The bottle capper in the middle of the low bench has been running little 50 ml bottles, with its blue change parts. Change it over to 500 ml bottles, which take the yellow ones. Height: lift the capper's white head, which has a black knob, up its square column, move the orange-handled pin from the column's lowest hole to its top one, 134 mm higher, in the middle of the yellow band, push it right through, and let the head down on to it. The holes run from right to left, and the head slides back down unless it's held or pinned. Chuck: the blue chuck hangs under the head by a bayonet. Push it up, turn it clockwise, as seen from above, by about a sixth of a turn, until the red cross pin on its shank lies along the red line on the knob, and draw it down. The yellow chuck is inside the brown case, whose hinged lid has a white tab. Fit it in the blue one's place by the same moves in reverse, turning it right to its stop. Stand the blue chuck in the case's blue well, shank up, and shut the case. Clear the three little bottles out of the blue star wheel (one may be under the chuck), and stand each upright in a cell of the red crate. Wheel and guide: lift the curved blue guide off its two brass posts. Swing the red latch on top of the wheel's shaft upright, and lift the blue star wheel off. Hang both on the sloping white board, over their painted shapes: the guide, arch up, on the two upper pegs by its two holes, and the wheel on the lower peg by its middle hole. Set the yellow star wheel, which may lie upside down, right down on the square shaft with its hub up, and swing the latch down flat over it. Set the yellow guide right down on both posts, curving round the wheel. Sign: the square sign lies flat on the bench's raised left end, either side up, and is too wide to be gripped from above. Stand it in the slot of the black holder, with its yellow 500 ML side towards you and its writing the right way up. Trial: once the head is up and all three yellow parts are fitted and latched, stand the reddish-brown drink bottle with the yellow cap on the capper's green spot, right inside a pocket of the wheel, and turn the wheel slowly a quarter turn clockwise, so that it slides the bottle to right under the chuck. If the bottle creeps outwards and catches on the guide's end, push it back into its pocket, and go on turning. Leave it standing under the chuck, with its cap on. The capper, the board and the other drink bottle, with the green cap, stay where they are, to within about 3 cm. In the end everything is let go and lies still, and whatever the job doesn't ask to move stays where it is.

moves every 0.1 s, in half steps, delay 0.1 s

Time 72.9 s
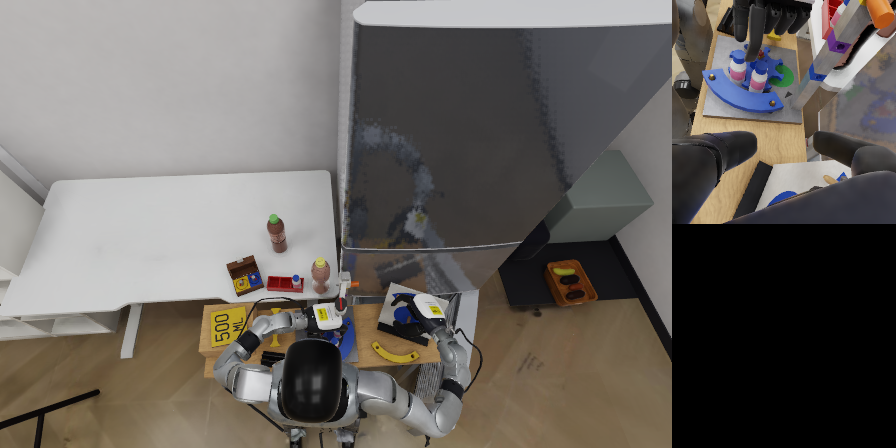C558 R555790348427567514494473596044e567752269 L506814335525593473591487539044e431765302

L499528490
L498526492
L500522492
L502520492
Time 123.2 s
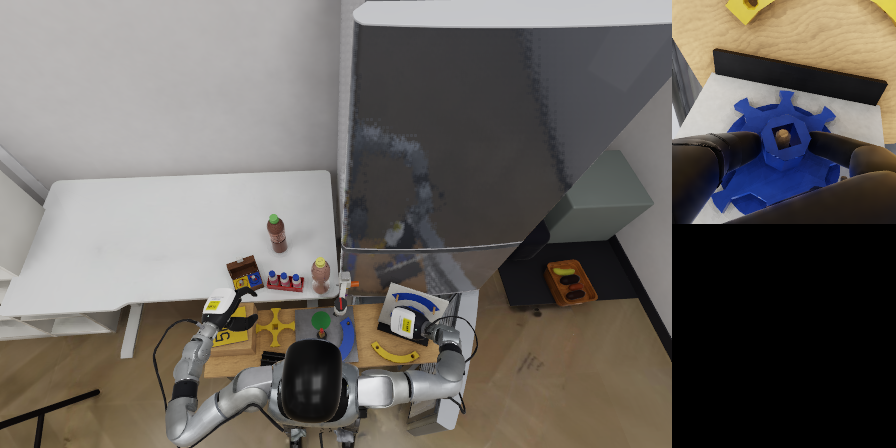C558 R570818351523593528404518520035e573740290 L441784353570568522492477597053e416745265

R508502500
R506502498
R504502500
R504502500
R504502500
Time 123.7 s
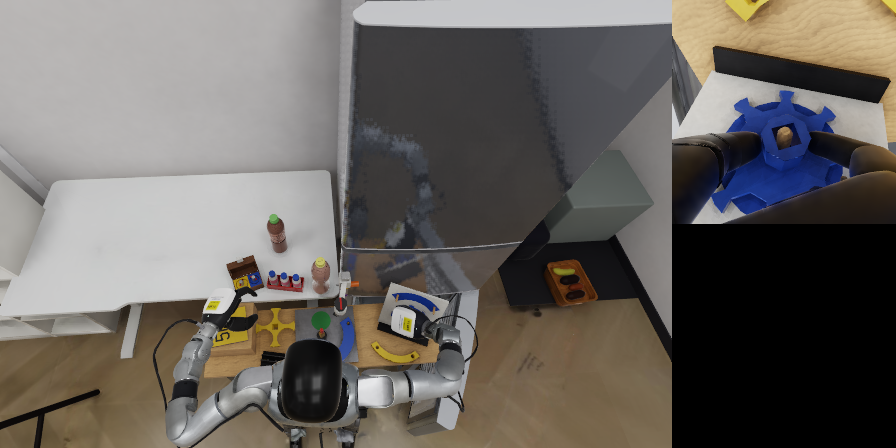C558 R571818352523593528404518520035e572740291 L441784353570568522492477597053e416745265

hold
hold
hold
hold
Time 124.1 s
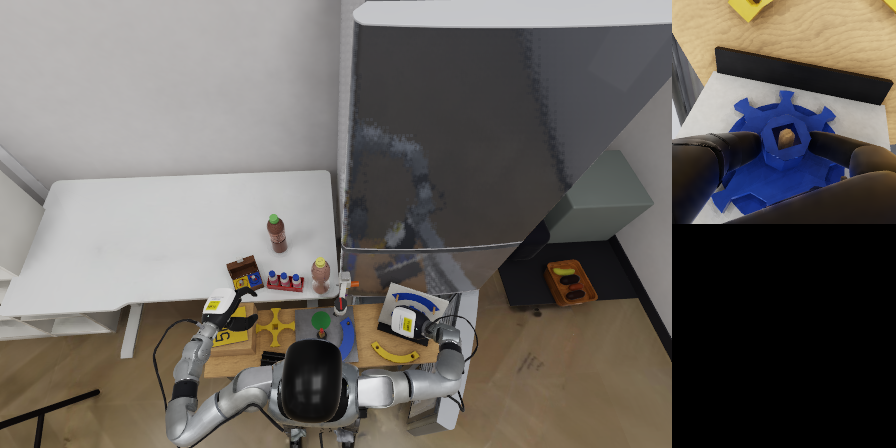C558 R571818351524593527404519520035e572740291 L441784353570568522492477597053e416745265

R500498500500502500524
R500498500500502500524
R500498502500502500518
R500498500500502500506
R500500500500500500505
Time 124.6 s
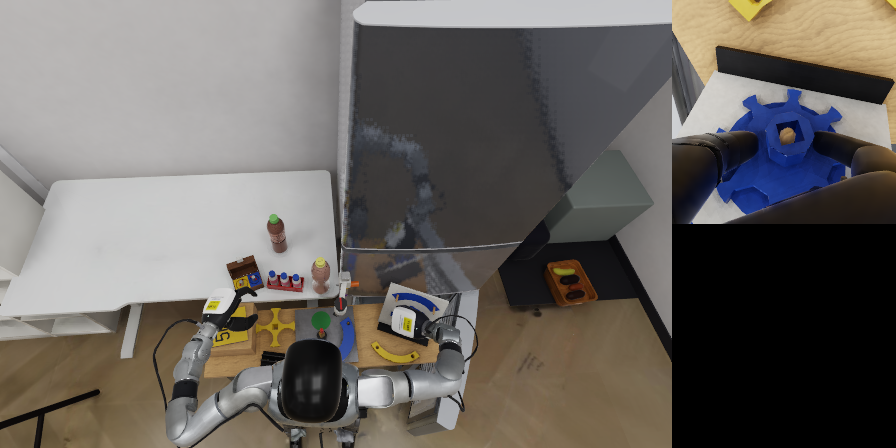C558 R571818352524593527404519520043e572740291 L441784353570568522492477597053e416745265

R498500500500500500505
hold
R489476489498504504517
R479450479496510506517
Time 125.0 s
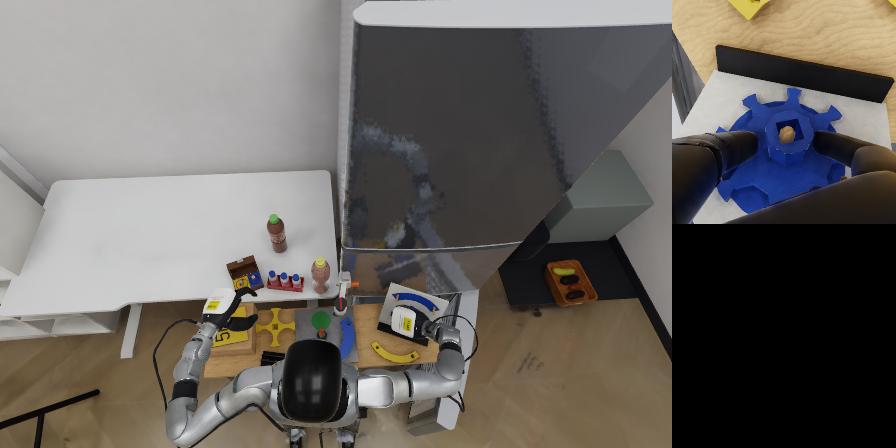C558 R571817351525593527404519521047e573739290 L441784353570568522492477597053e416745265

R471450476493520514511
R459464480491526523505
R453482481489532527500
R453486479487534525500
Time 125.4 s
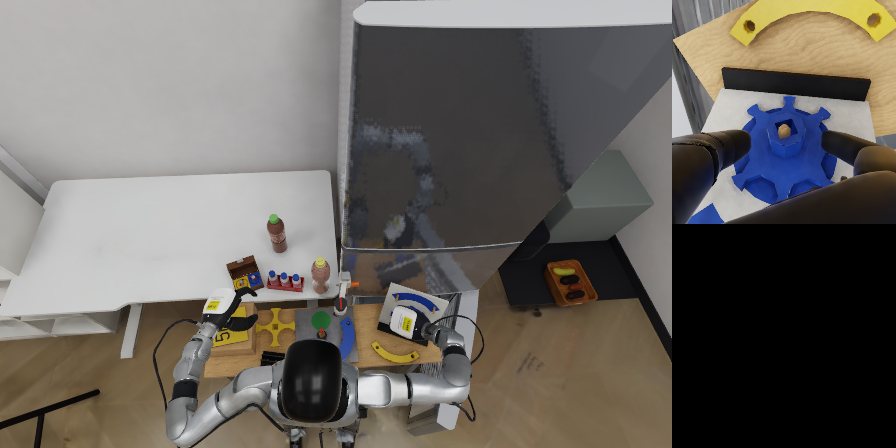C558 R568811346521596519406514532057e574732286 L441784353570568522492477597053e416745265

R441492479487534525500
R437494479489534525500
R429498480489534525500
R425500478489534523500
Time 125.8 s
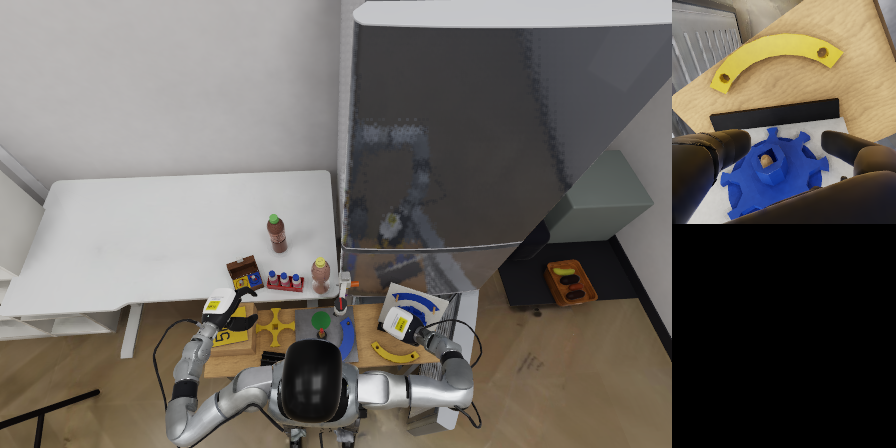C558 R560811341511599507413506550057e574728283 L441784353570568522492477597053e416745265

R419502478489532523500
R417506477489532523500
R437506481491522517500
R437510477491520515500
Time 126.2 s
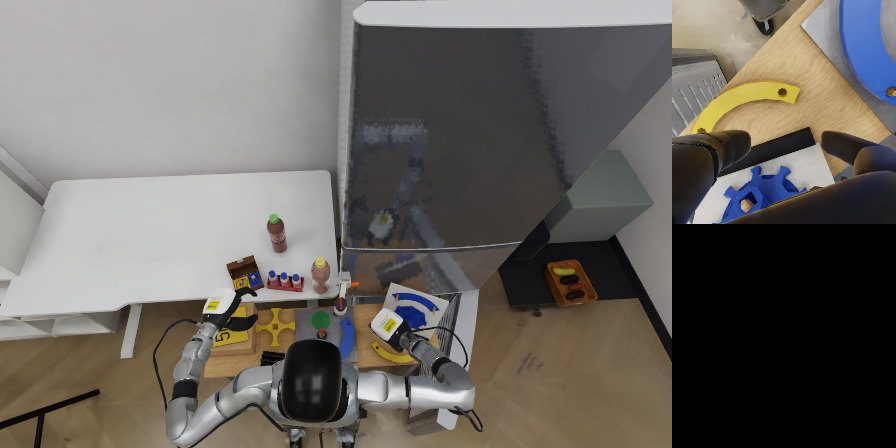C558 R548811337499600500424499565057e574726281 L441784353570568522492477597054e416745265

R430514474491520515500
R428514472491520515500
R426512474491520515500
R420514474491520515500
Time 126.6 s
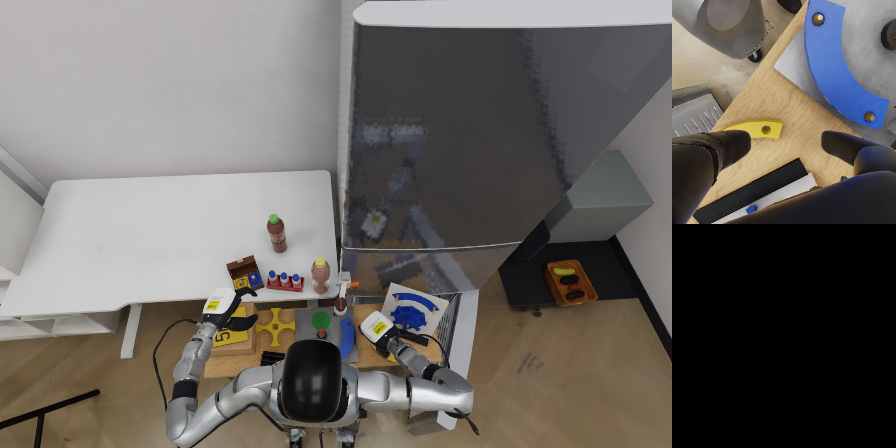C558 R538814333491599496434497575057e574731279 L441784353570568522492477597054e416745265

R414514473491520517500
R416514473493516512500
R416516473495514510500
R418514474497512510500
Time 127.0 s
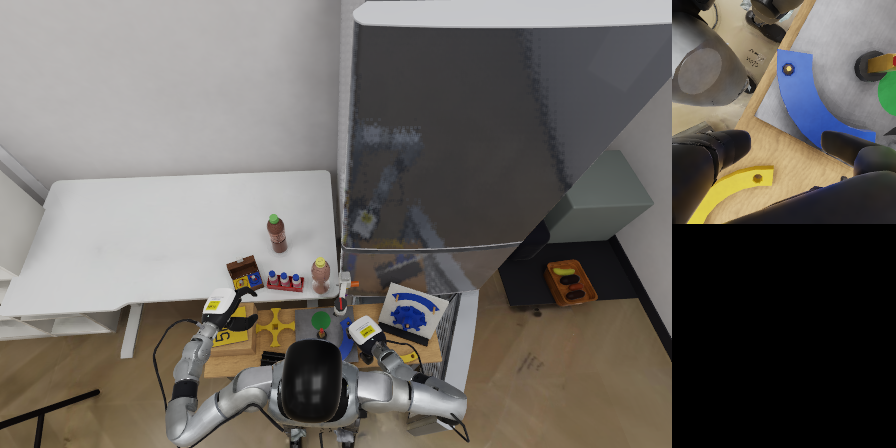C558 R525817329481598491445497584057e572741277 L441784353570568522492477597054e416745265

R441508481498508508500
R459514484
R465520484500500504500
R467524484
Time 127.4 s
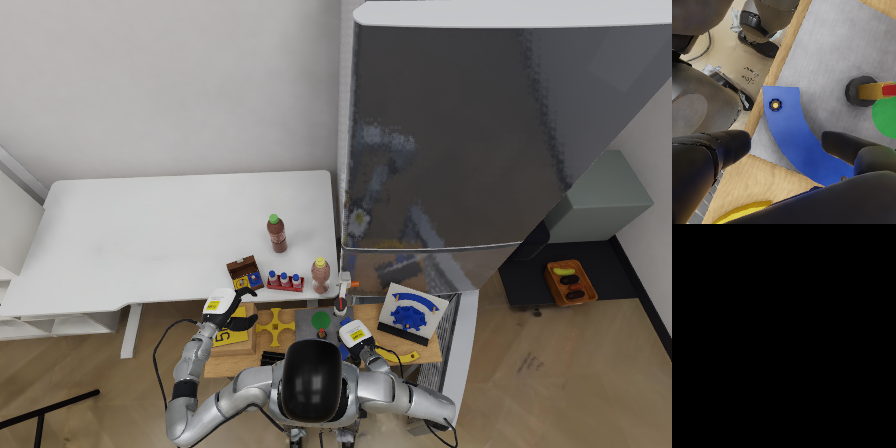C558 R517821327477597491452497588057e568751274 L441784353570568522492477597054e416745265

R471522484
R473516485e483522483
R473512487502496504500e483520485
R475506491504498504500
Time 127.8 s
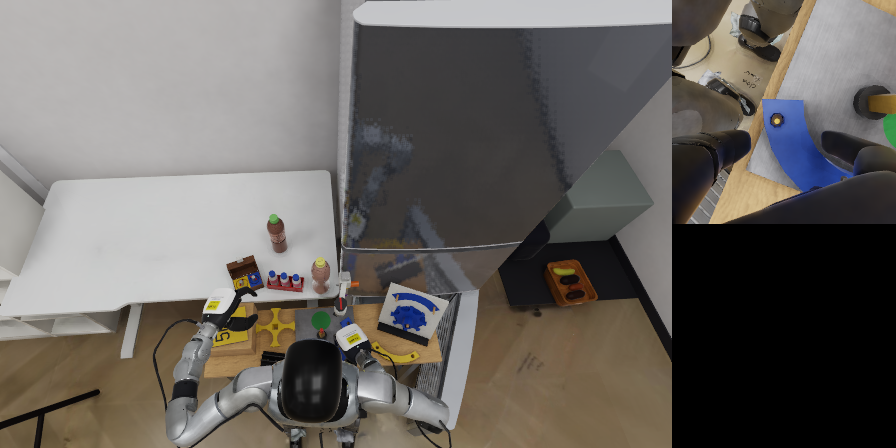C558 R515825325477597490453498588057e566755273 L441784353570568522492477597054e416745265

R475506491
R473506491502496504500
R471504490502496504500
R473500489502496504500
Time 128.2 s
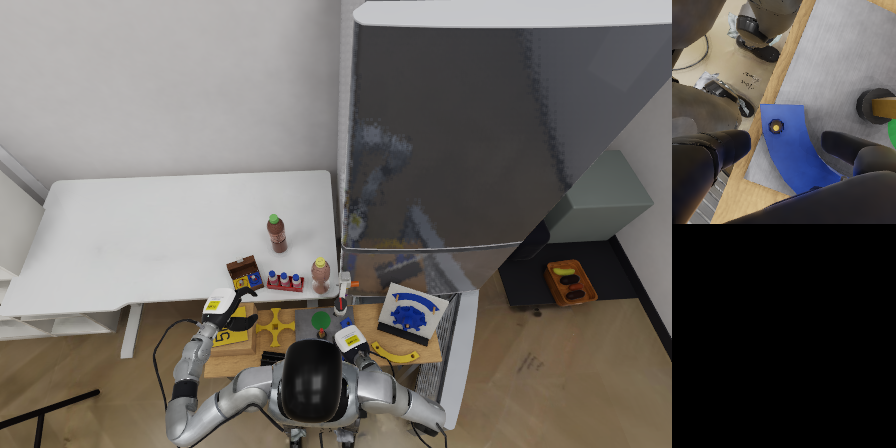C558 R514828325477597490454498589057e564758272 L441784353570568522492477597054e416745265

R475494491502496504500
R477492491502494504500
R477492491502494504500
R477492491502494504500
R479492491502494504500
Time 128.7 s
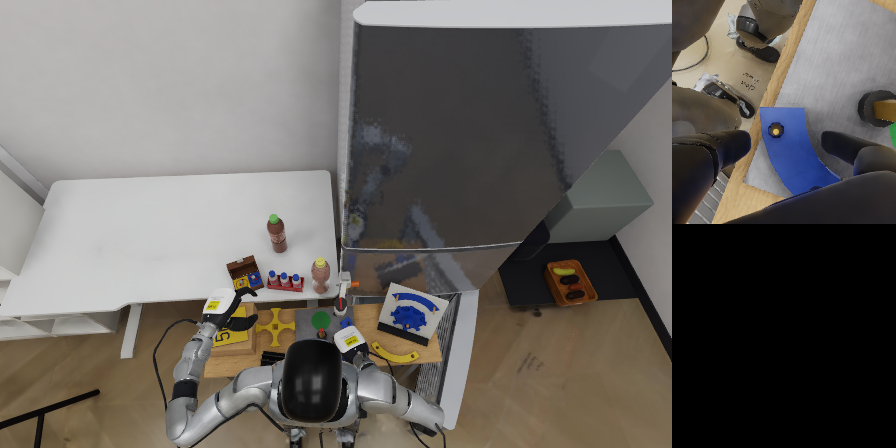C558 R513829325476597490454498589057e563758271 L441784353570568522492477597054e416745265

R482492493502496504500
R486492497
R492494498
R496498498
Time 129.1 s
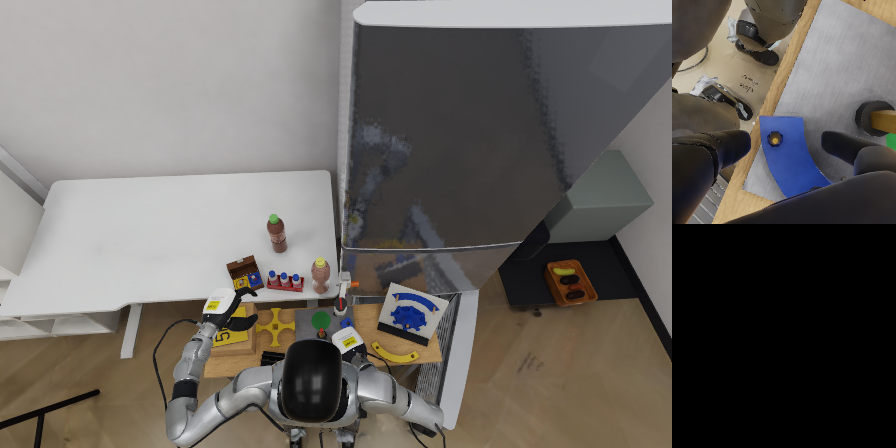C558 R511828324475596491453496588057e563759271 L441784353570568522492477597054e416745265

R498500500
hold
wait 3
R500512496
R498522494
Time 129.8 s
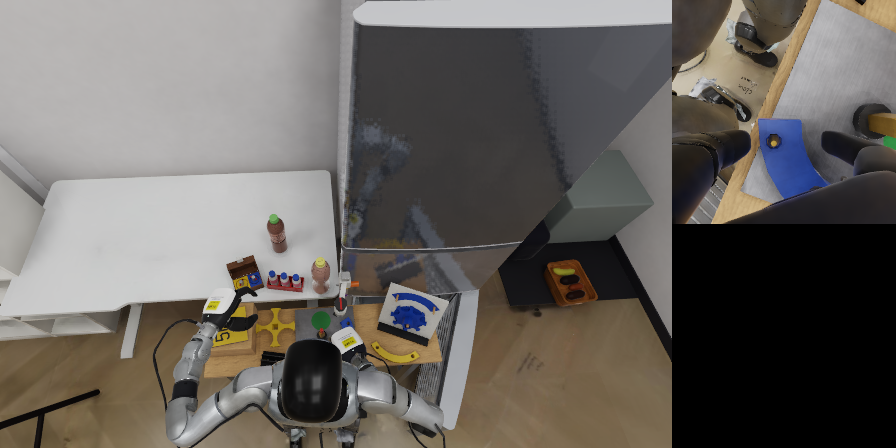C558 R511828324475596491453496588057e563759271 L441784353570568522492477597054e416745265

R498526492
R498522492
R500518494
R498518494
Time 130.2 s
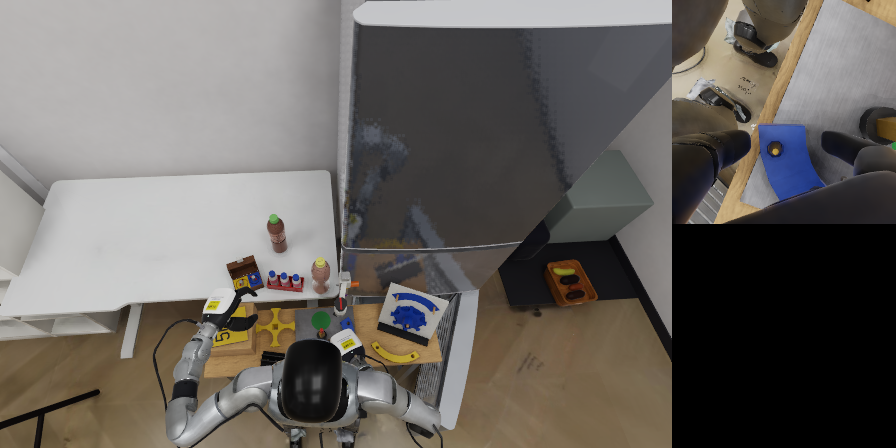C558 R510831323475596491453496588057e561760271 L441784353570568522492477597054e416745265

R498520494
R498520494
R500518496
R500512496
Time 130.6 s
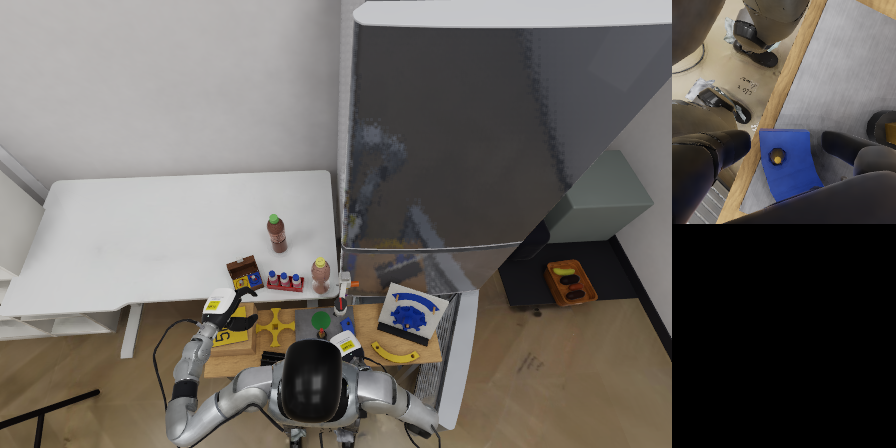C558 R510834323475596491453496588057e560761271 L441784353570568522492477597054e416745265

R500506498
hold
hold
R500502498498498500460
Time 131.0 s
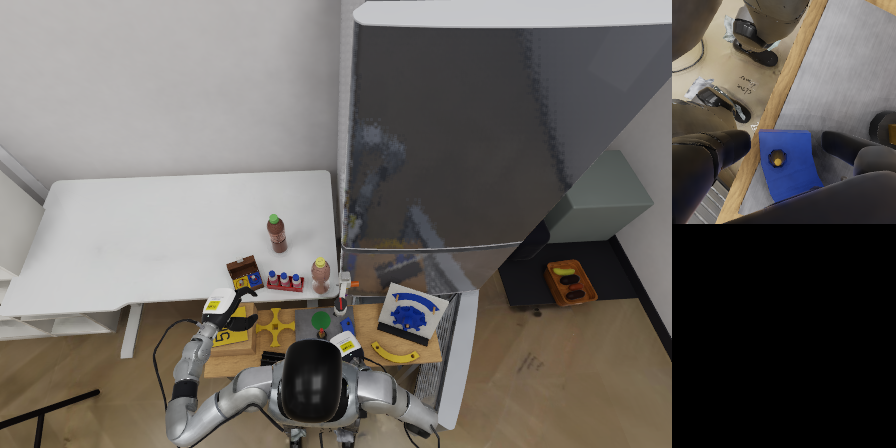C558 R510834323475597492453496588057e560762271 L441784353570568522492477597054e416745265

R500502498498498500460
R500502496498500500461
R500504496498500500469
R500502496498500500469
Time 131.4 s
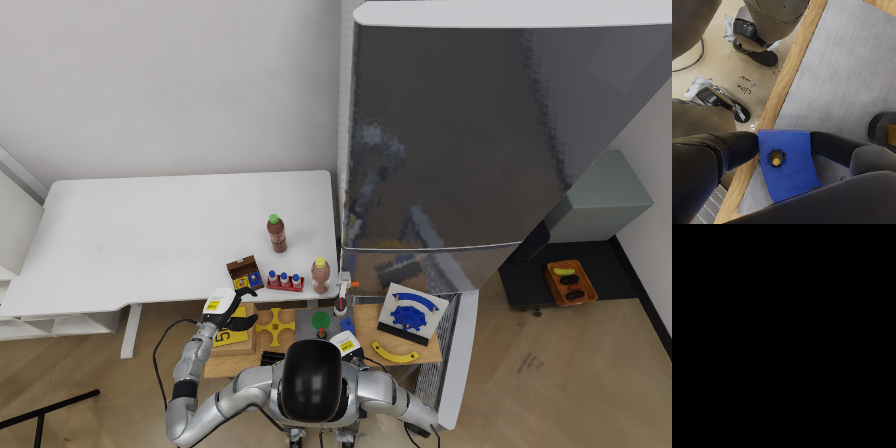C558 R509834323475596491452495588038e560762271 L441784353570568522492477597054e416745265

R500502496498500500469
R500502496
R500502496
R500502496
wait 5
R500488498
R500476500
R500460502
R500450504
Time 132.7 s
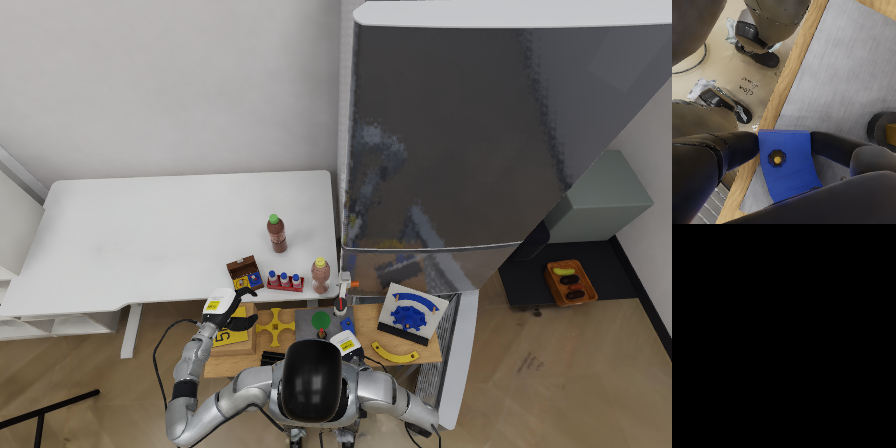C558 R510833323475596490452497588038e561761271 L441784353570568522492477597054e416745265

R519432511510490491490
R535418518513482483490
R549412523517472477490
R556412531521472475490
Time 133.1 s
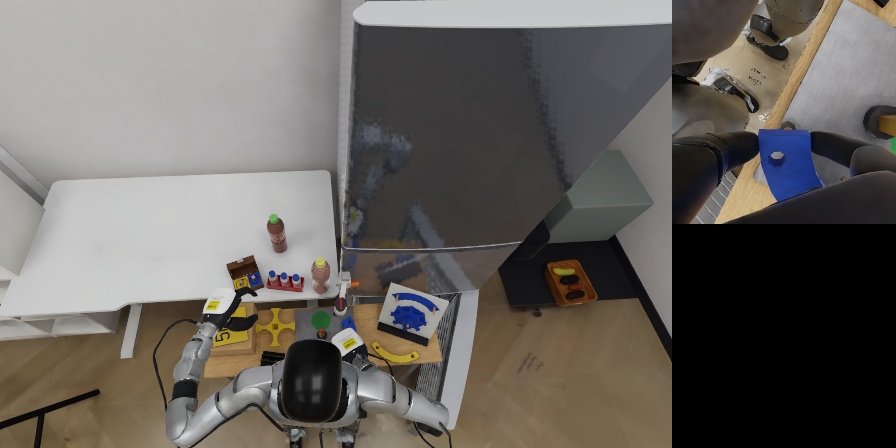C558 R514823321483598488446501584038e566753272 L441784353570568522492477597054e416745265

R555412545527468476490
R549416545527468478490
R548424543523468481490
R546428544523468481490
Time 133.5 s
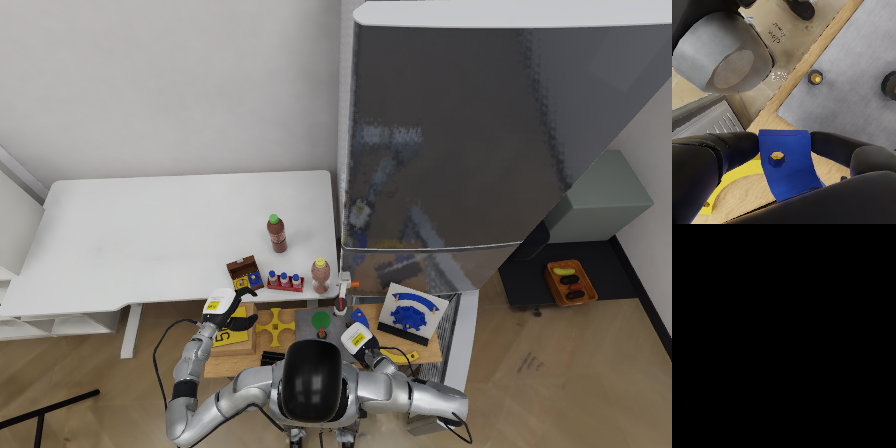C558 R527812324503600494431506572038e573736277 L441784353570568522492477597054e416745265

R546434544525468481490
R546440544525466481490
R548446543525466479490
R552450541523466477490
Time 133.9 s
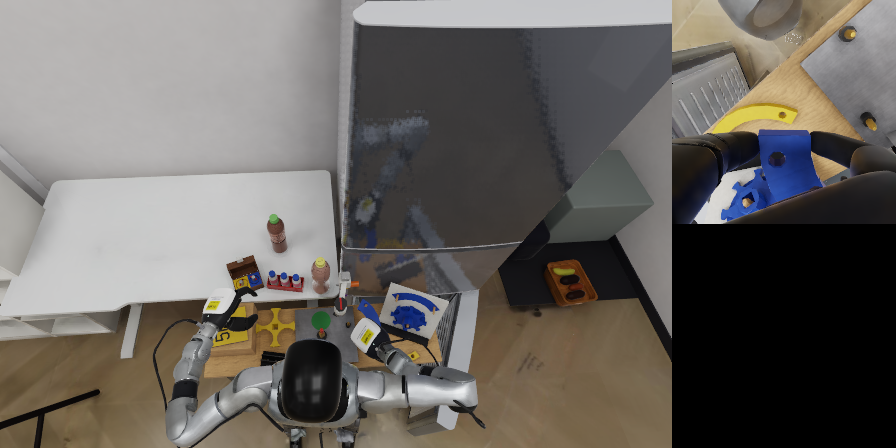C558 R537802328517598504420511559038e572716282 L441784353570568522492477597054e416745265

R558456543523468477490
R562460543523468475490
R566466538523468473490
R568468538522466471490
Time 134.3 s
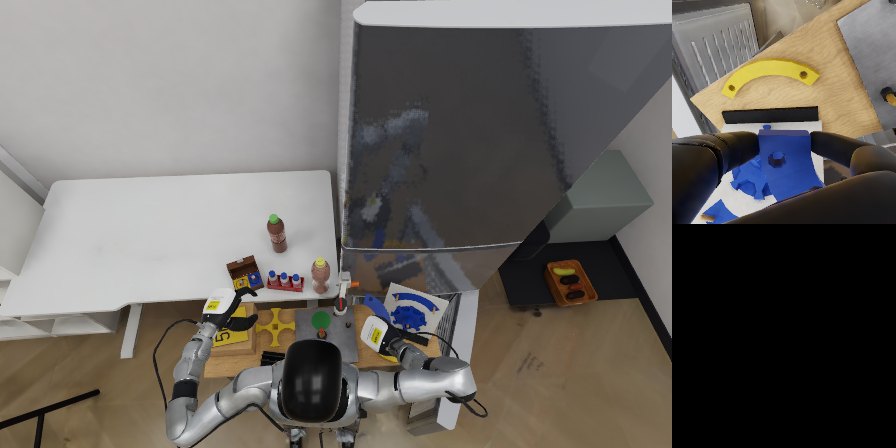C558 R547796333529594517413519545038e567705285 L441784353570568522492477597054e416745265

R570472538522464471490
R574476536520466471490
R578482530518466469490
R578482534520466467490
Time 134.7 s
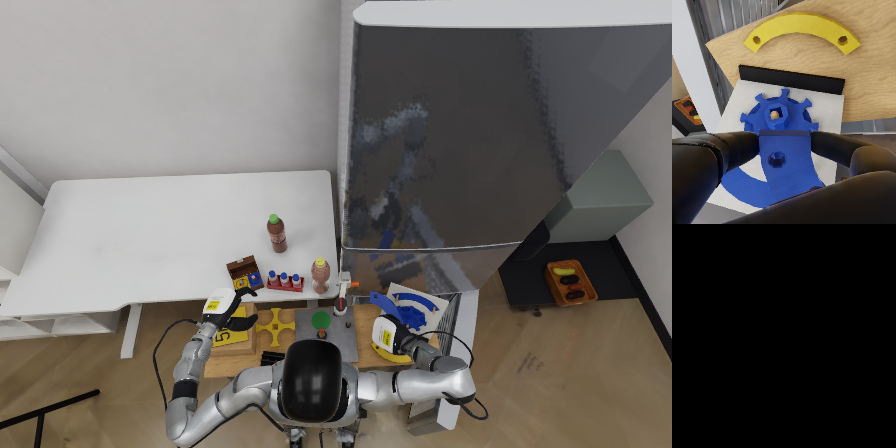C558 R557793336538587532409529530038e566703284 L441784353570568522492477597054e416745265

R578482538522464467490
R576484540522464469490
R578488540522464467490e519532489
R580492540522466467490
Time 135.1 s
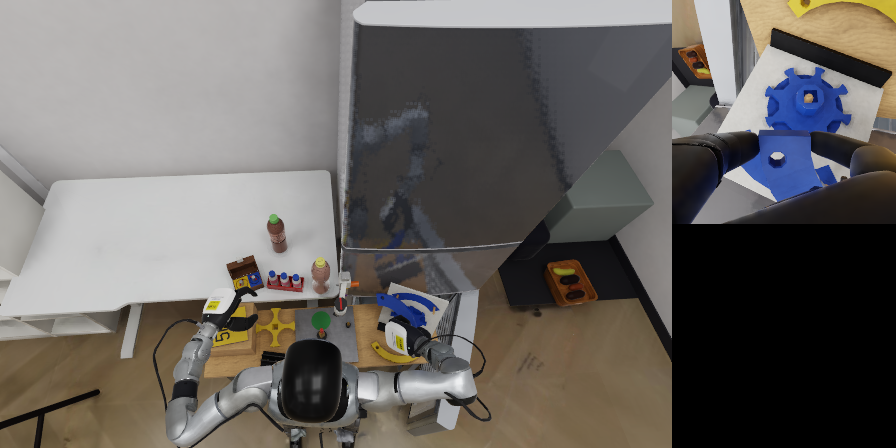C558 R567793339544577547410542515038e568706283 L441784353570568522492477597054e416745265

R578498536520468467490
R574502528516472471490
R562496531517476475490
R554490531517480477490
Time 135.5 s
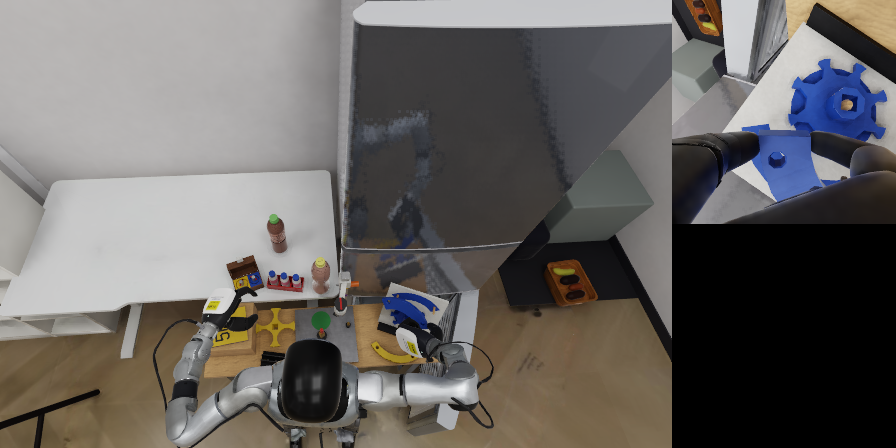C558 R577797342544567560415553503038e571714282 L441784353570568522492477597054e416745265

R546484532515484481490
R538484530513488483490
R534482528513490487490
R533482526513492487490
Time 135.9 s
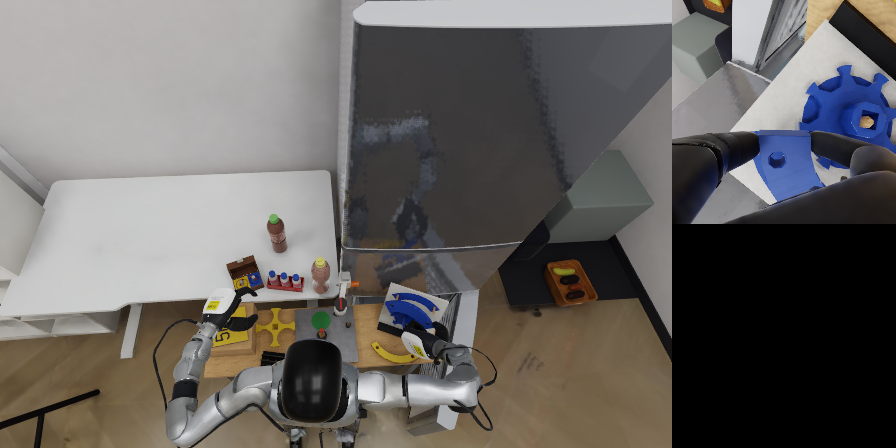C558 R581799343543562566419559497038e573719281 L441784353570568522492477597054e416745265

R535480526513492487490
R537480526511494485490
R535480526511494487490
R529476526509498489490
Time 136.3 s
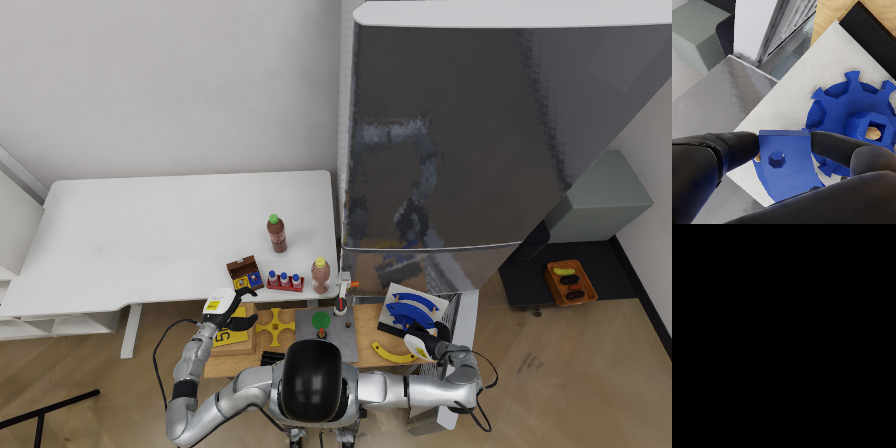C558 R583800343542559569422562495038e574722281 L441784353570568522492477597054e416745265

R521474525510498493490
R515472525510498493490
R517472525510500495490
R517472521510500495490
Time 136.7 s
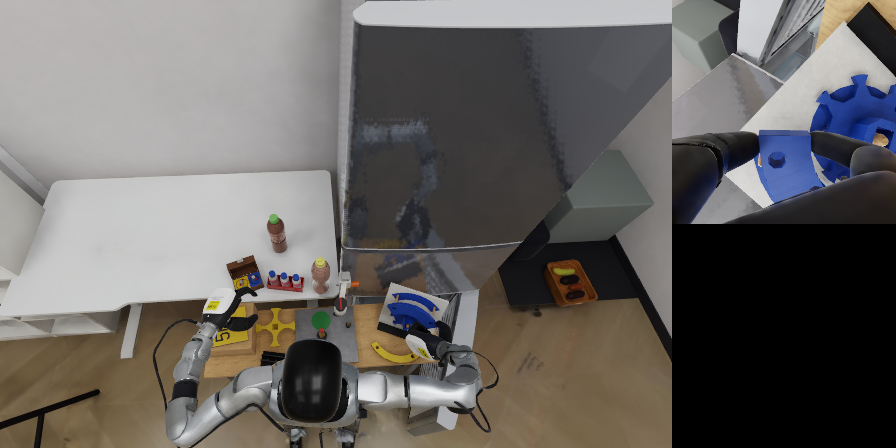C558 R584801344542558570423563495038e574723281 L441784353570568522492477597054e416745265

R517474519508500496490
R513476521508500496490
R509482516506500498490
R507484516506500498490
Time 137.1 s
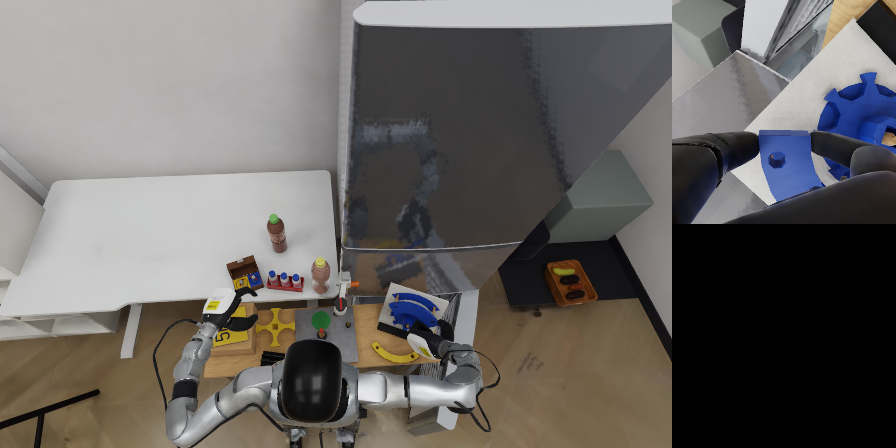C558 R585799345542557571423564495038e574723281 L441784353570568522492477597054e416745265

R505486514506500498490
R501488512
R501490512
R501490510
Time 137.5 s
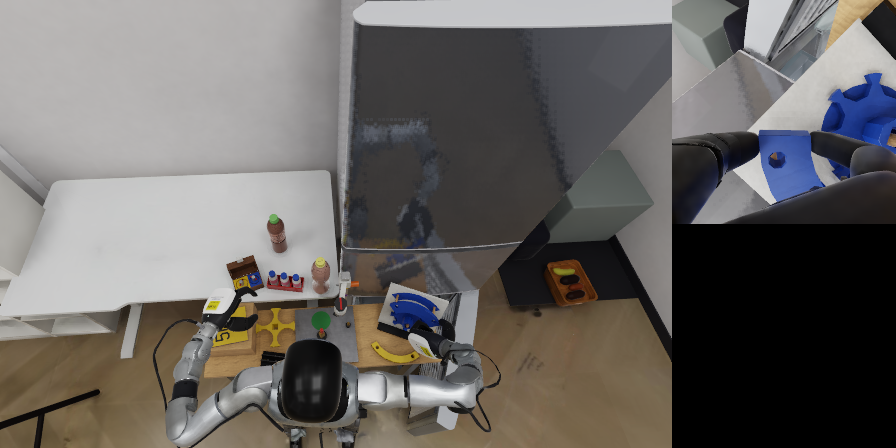C558 R586799345543556571424565495038e574723281 L441784353570568522492477597054e416745265

R498492508
R496494508
R496494506
R496496506
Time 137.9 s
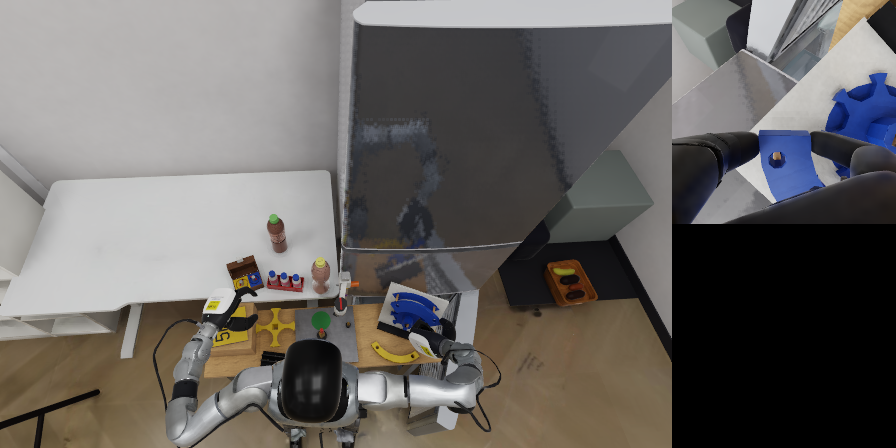C558 R587798345544555571424565496038e574723281 L441784353570568522492477597054e416745265

R494496504
R496496504
R496496504506496504490
R496496504512492503490
R494494506516488503490
R494492506516486503490
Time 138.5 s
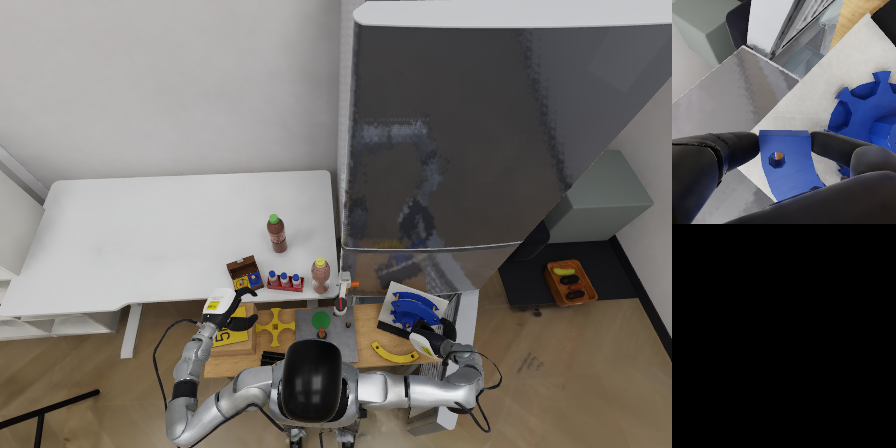C558 R587798346542553574424565497038e574725281 L441784353570568522492477597054e416745265

R492492504516486503490
R492494502514486503490
R492494502510490501490
R492496502506494502490
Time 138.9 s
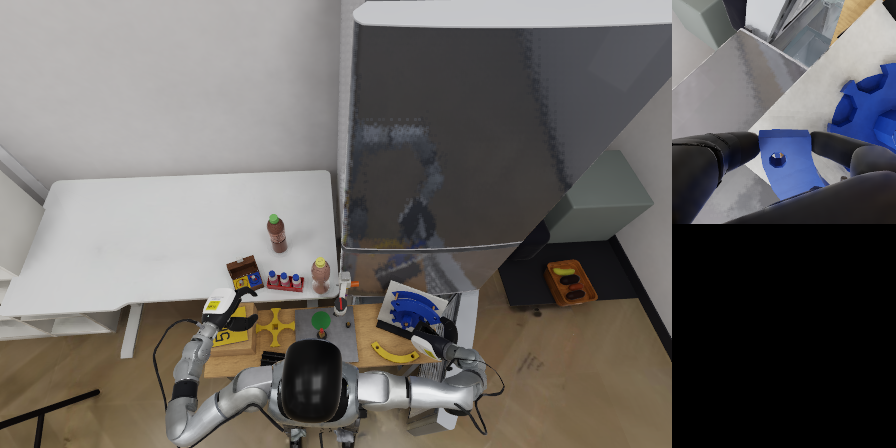C558 R587797346537547580424565497038e574729281 L441784353570568522492477597054e416745265

R492496502
R492498502
R494500502
R494502506
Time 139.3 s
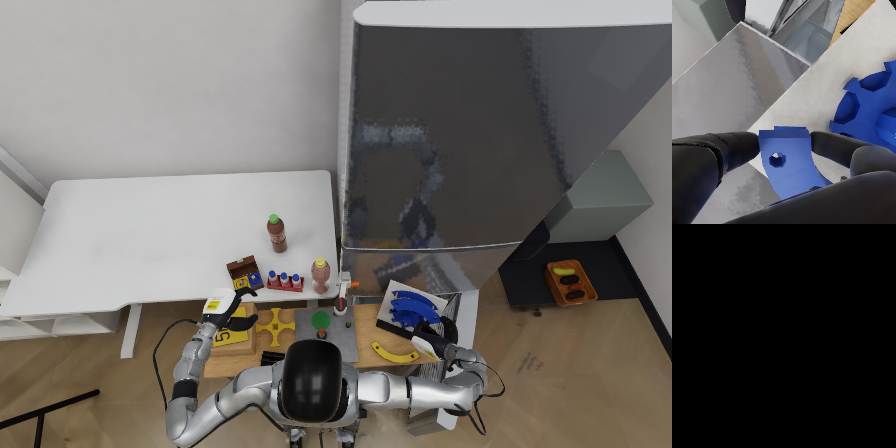C558 R587797346536546581424565497038e574730281 L441784353570568522492477597054e416745265

R498504506
R500506506
R504508506e501502516
R506508504e499500518
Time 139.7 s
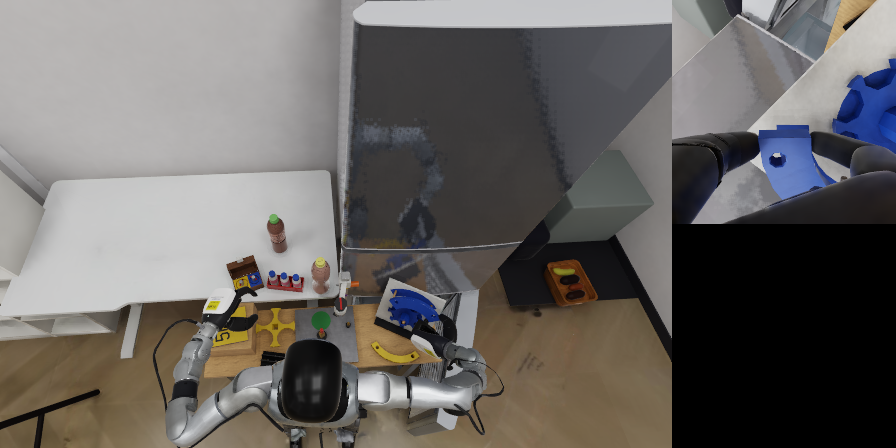C558 R586796348534544583423564497038e574731281 L441784353570568522492477597054e416745265

R508516496494504500490
R500500500500500500490
R500500500
hold
